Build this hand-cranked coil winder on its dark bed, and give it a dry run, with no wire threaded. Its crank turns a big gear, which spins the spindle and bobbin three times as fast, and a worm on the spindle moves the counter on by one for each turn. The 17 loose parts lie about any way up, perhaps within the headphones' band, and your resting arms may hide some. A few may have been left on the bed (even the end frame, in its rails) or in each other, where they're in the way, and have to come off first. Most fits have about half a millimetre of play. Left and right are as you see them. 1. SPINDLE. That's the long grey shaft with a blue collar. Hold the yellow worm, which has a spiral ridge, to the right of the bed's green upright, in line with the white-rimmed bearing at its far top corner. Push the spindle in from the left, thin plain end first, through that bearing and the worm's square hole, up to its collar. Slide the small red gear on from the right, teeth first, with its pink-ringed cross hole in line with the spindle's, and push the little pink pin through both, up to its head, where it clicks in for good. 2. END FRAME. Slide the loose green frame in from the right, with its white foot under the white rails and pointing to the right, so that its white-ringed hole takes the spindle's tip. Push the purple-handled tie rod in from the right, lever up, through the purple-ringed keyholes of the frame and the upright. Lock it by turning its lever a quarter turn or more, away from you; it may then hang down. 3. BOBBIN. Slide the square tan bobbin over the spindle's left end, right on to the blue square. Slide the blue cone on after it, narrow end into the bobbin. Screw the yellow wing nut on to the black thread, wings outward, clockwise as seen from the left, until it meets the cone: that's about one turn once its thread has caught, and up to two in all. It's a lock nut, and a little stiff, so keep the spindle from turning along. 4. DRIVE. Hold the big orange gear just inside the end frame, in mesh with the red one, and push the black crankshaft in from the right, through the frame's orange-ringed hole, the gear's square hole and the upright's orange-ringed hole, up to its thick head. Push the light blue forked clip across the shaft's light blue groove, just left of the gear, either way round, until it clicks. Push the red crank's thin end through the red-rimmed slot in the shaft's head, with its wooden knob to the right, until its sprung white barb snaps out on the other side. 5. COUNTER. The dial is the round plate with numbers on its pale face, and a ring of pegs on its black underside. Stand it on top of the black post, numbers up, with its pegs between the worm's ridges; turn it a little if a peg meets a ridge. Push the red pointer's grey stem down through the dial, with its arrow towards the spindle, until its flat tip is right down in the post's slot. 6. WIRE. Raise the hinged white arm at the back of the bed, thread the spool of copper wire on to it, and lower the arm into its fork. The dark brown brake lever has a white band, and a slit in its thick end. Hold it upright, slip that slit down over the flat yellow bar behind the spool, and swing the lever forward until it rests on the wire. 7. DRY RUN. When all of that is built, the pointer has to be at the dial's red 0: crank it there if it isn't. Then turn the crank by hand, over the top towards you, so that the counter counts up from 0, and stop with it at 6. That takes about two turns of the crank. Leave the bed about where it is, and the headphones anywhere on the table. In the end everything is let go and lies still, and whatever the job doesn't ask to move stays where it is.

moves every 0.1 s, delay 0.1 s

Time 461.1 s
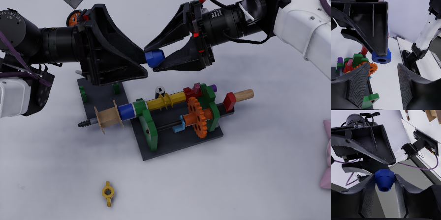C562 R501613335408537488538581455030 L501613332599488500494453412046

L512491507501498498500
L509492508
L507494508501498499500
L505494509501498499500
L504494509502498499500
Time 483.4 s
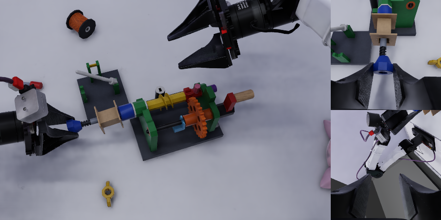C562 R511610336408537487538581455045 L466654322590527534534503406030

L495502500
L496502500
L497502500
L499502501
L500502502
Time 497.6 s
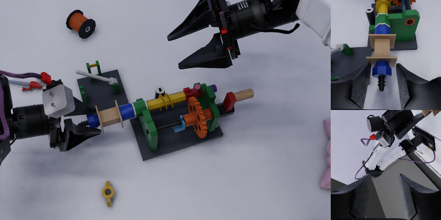C562 R511610336408537487538581455045 L477653325591525532532506405042

L497503501
L498503501
L499502500
hold
hold
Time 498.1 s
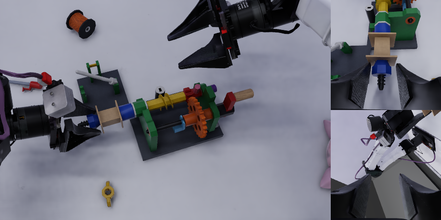C562 R511610336408537487538581455045 L476654325591526533533505406042

hold
hold
hold
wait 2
R491510494501499494483 L490497497
R481520488501498488483 L480494493
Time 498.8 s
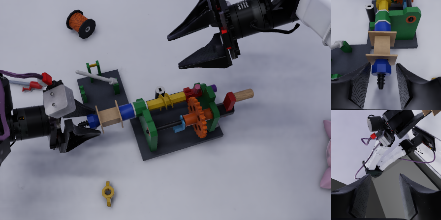C562 R511610336408537487539581455043 L476655325590527533533504406042

R482520488501498488488 L481493493
R477526482501497485500 L482491491
R476531480501497483500 L486493488501505500500
R477534481501498481500 L485494488501505500500
R476537477502498479500 L489494491501504499500
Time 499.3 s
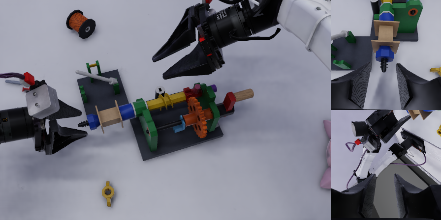C562 R504616331415550485551575459029 L469654323589528536536503407042

R477539477504498478500 L496492495503505499500
R482537480504499480500 L501491498504505498500
R483537479506499479500 L502490500504504498500
R484537478508499478500 L501490502505504498500
R487533481508500480500 L501490503504503499500
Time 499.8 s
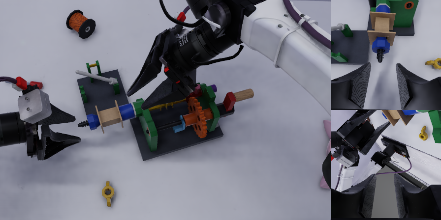C562 R495628322429568482569563465029 L467654321590529534535501406042

R488533479510499479500 L501490503504503499500
R489535479511500478500 L501492503503502499500
R493529485510500482500 L500495502
R493532481512500481500
R493534481515500480500
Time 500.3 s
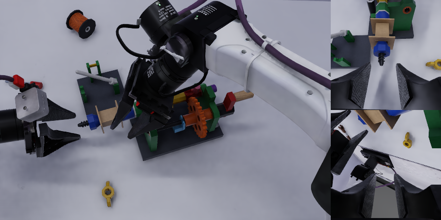C562 R489639313447584486583549474029 L467652322591526532532504405042

R497529487513501483500
R495529484515500483500
R496530485517500482500
R498535483521500480500
R497535480524499480500
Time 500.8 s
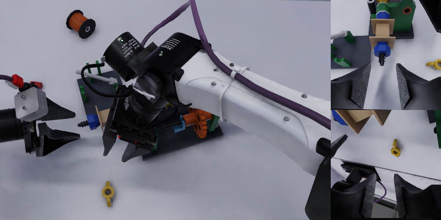C562 R486649305465594497593534484029 L467652322591526532532504405042

R498534480526499481500
R500531485528499482500
R501526490530500485500
R502524492532500487500
R503521492533500489500
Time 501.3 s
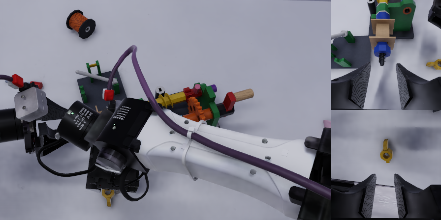C562 R484660292484597519599516499029 L467651322591526532532504405042

R503516493533499491500
R502508501527501494500
R501503503525501496500
R502501504524501498500
R505504502524501497500
